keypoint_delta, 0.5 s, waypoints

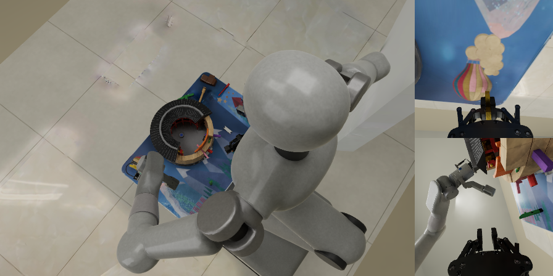R 79 1259 354, -87 10 -48, 19 97 -14, 16. L -284 1391 301, -32 93 17, -41 2 -91, 7. Camera 1431, 0 95 30, 100 0 0

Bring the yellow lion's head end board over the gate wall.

R495485509493493519481486532 L512442491594515511568508500
